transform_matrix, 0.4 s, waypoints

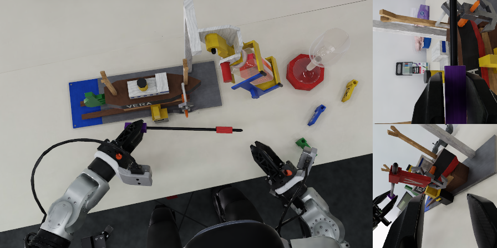R 205 -129 107, 88 47 0, 25 -46 -86, 34. L 288 107 150, 65 -71 -28, -36 4 -93, 15. Camera 142 39 844, 19 -4 -98, -19 -98 0
right matrix: 0.406 0.245 0.880 0.205 -0.754 -0.455 0.474 -0.129 0.517 -0.856 0.000 0.107; gripper: 0.034
left matrix: -0.668 -0.364 0.649 0.288 -0.707 0.041 -0.706 0.107 0.230 -0.931 -0.285 0.150; gripper: 0.015

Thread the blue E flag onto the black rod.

right matrix: 0.335 -0.006 0.942 0.218 -0.705 -0.665 0.247 -0.176 0.625 -0.747 -0.227 0.096; gripper: 0.035
left matrix: -0.668 -0.364 0.649 0.288 -0.708 0.041 -0.705 0.107 0.230 -0.930 -0.285 0.150; gripper: 0.000
